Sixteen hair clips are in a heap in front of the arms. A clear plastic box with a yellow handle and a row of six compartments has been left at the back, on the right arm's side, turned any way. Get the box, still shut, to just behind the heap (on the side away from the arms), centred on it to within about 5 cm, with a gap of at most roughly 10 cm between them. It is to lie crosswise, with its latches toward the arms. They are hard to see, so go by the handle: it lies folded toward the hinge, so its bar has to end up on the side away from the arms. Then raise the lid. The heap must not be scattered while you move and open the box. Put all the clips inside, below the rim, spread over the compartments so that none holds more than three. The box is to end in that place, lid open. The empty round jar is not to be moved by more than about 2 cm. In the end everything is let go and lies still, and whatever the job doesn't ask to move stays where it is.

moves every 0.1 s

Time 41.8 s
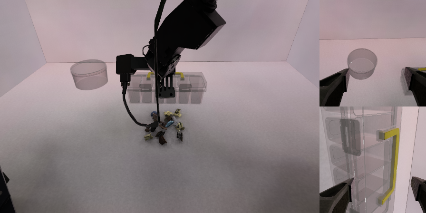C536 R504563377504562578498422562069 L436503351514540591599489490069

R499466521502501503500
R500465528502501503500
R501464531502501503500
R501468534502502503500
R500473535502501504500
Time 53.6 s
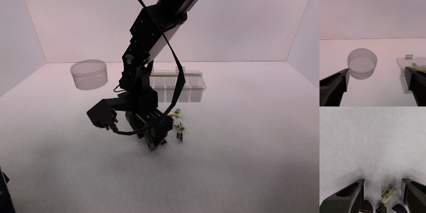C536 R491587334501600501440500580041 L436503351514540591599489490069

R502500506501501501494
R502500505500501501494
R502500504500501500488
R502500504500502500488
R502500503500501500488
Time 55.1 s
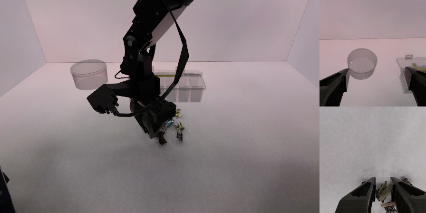C536 R493578335503600500441502580016 L436503351514540591599489490069

R496461502
R495477502
R493488502502500503500
R493490502502500503500
R493490502502500503500
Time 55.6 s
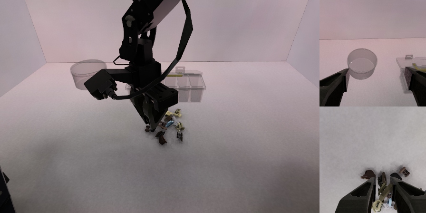C536 R493572335503600500441502581016 L436503351514540591599489490069

R493491502
R494494501
R495495501
R497498500
R498498500
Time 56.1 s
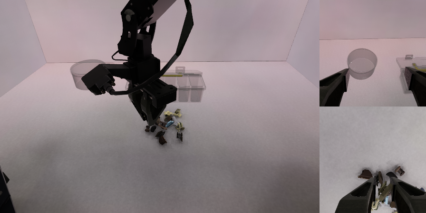C536 R492570335501600501441500581016 L436503351514540591599489490069

R498499500
hold
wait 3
R499499515502506500500
R499498530505512501500
R500499531505511501500
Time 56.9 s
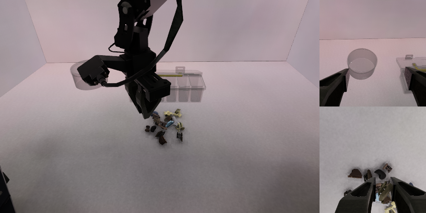C536 R490568341498600506447494585016 L436503351514540591599489490069

R504504535505512500500
R504506538506514500500
R504506533505512500500
R504506534505513500500
R503505539506515501500
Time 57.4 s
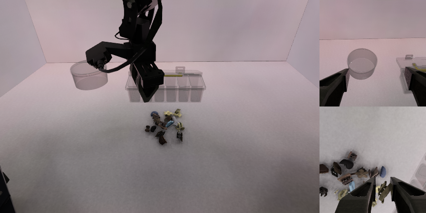C536 R489566355497599516465484593016 L436503351514540591599489490069

R503506533505512500500
R504507535505512500500
R503506538505514500500
R503506532504512500500
R505506535505513500500
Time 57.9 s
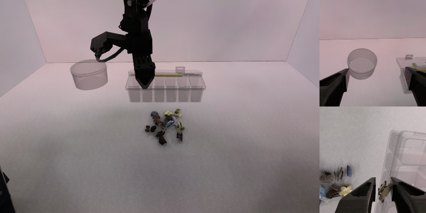C536 R488565370498597525485475596016 L436503351514540591599489490069

R504505539506514500500
R504505531505511500500
R505511525503509500500
R505515524503508500500
R504523520501505499500
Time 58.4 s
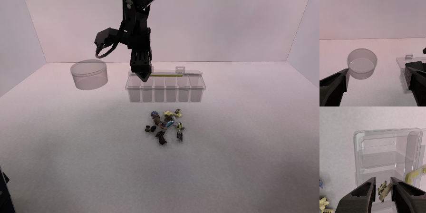C536 R488567381500595532499468595016 L436503351514540591599489490069

R505530516
R506533513
R505533512
R505524508500501499514
R505514505500501499505
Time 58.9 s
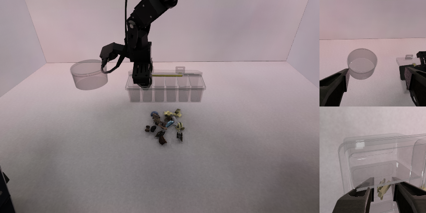C536 R488577385501595532500468595022 L436503351514540591599489490069

R504507504
R504507503
R505508502
R505507502
R504504502
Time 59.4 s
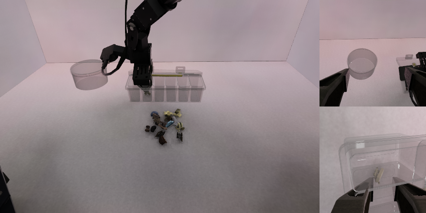C536 R489578385502595532500468595021 L436503351514540591599489490069

R503485495
R502464488
R504461482499503501500
R505467477498506502500
R510481469496511503505
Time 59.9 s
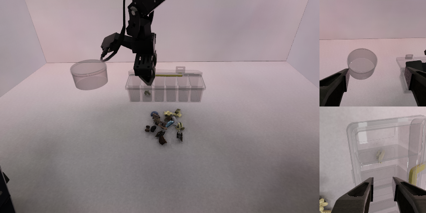C536 R492569380504596529508471595022 L436503351514540591599489490069

R514490463495515503505
R517493461494517504508
R518495460493517504505
R519495460493517504507
R518495460494517504505
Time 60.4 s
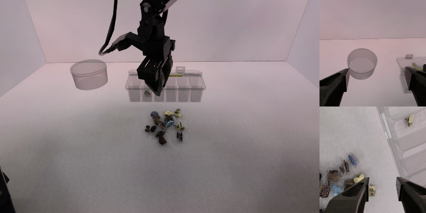C536 R501569364506598518536482591033 L436503351514540591599489490069

R519495460493517504507
R519497459493517504505
R517497462494516503506
R515498466494513503500
R512498472495510502500
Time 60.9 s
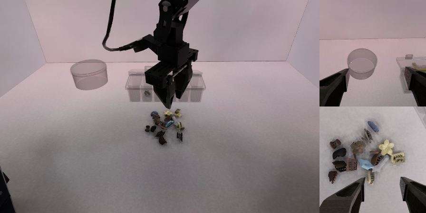C536 R508569350504600507559492580041 L436503351514540591599489490069

R508498481497506502500
R507498484498505501505
R507498484498505501505
R507499484497505501500
R506499486498504501500
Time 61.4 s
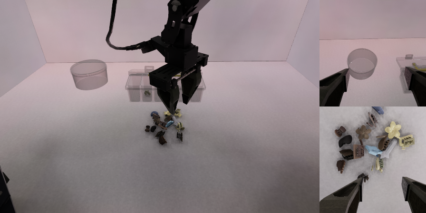C536 R510569344502600503567496574046 L436503351514540591599489490069

R506499487498503501500
R507500488498503500500
R507500488498503500500
R506500489498504501500
R505499491
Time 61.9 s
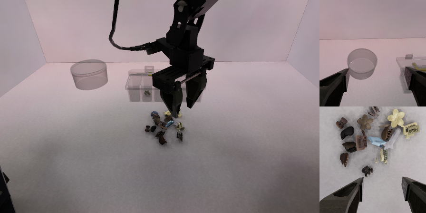C536 R512569341501600501571499570046 L436503351514540591599489490069

R504499494
R503499496
R503500497
R503500497
R502500497
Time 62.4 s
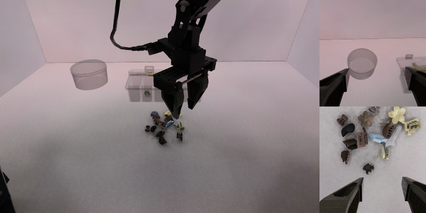C536 R513568340501600500572499570046 L436503351514540591599489490069

R501500498
hold
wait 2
R496513505500506500500
R491526511500513499500
R491535511500512499496
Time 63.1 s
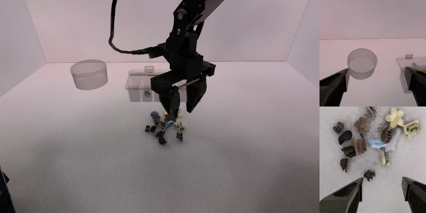C536 R511573341501600500578499563045 L436503351514540591599489490069

R493536509500507500500
R497532505
R499528504
R499523503
R499520502
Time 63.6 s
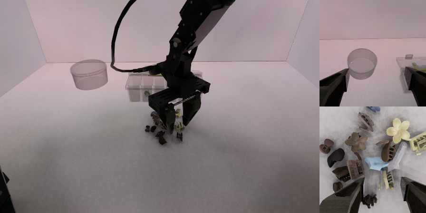C536 R510584342500600500580499560042 L436503351514540591599489490069

R500513502
R499508501
R499505502500500499494
R499505502500500499494
R500505501499501499488
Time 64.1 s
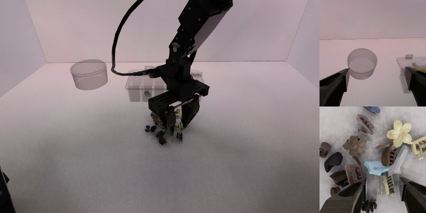C536 R510586343501600501580499560035 L436503351514540591599489490069

R500504501499501499488
R500503501500500500488
R500502501500500500488
R500502500500500500488
R500500500500500500489
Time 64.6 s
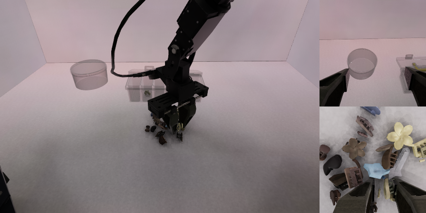C536 R510586343501600500580499560019 L436503351514540591599489490069

R500500500500500500490
R500500500500500500494
R500500501500500500494
R500484500500500500494
R500467500500500500504
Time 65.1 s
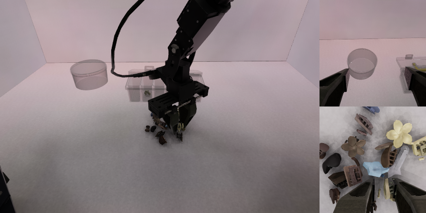C536 R510585343502600499580499560018 L436503351514540591599489490069

R499452501
R498446502
R498462502
R498479502
R498491501
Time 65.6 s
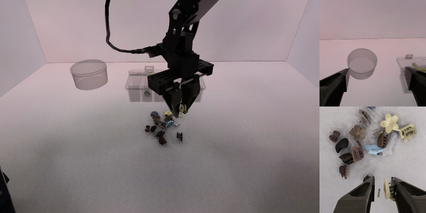C536 R511572343502600499581498559018 L436503351514540591599489490069

R497492501
R498495501
R499497500
hold
hold
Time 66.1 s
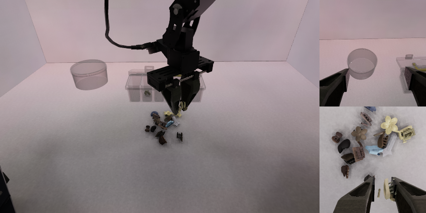C536 R510570343501600500581499559018 L436503351514540591599489490069

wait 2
R499499511502492498500
R497498522505484498500
R498499530506480496500
R500503531506480495500
R502504532506480494500
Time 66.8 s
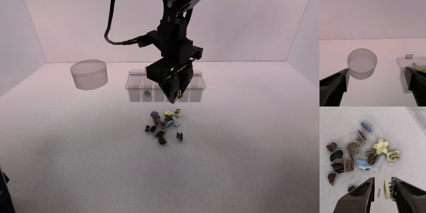C536 R508567353503599510562491578019 L436503351514540591599489490069

R501505531506480495500
R501504532506480495500
R501504532506479495500
R500504533506479495500
R500504532506480495500
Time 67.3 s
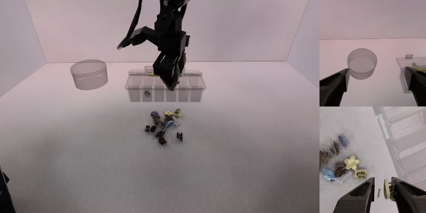C536 R508566367504598521531478593019 L436503351514540591599489490069

R499504533506480496500
R499504532506480496500
R501506529506483496500
R501508525505485496500
R501518520503491498500
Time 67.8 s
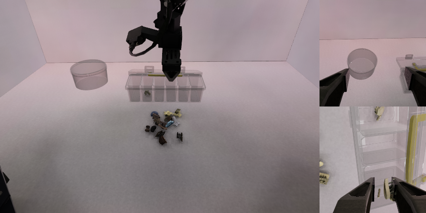C536 R508566380502595531502469595019 L436503351514540591599489490069

R501528516501496499500
R503534513
R503535511
R503525507499501499514
R503515503499501499505
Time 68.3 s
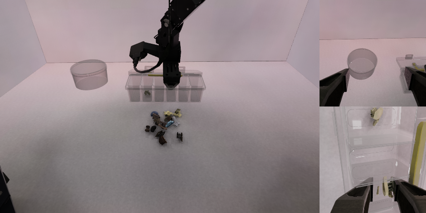C536 R508576385501595532500468595024 L436503351514540591599489490069

R502508501
R502507500
R502505501
R503507500
R502505501
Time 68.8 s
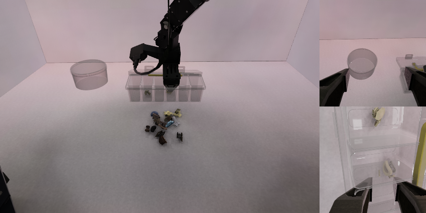C536 R508577385502595532500468595024 L436503351514540591599489490069

R501481492
R501459483
R502461470497499501500
R501476460494496501500
R502489456493495500500
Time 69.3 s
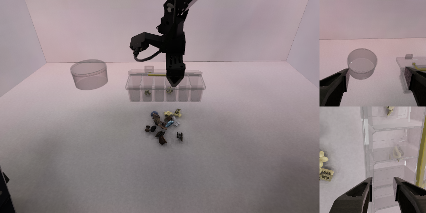C536 R510568376502596527500473596024 L436503351514540591599489490069

R504496454492494499508
R505496454492495500508
R506497453492495500505
R503497466494496500500
R503497466494495500505
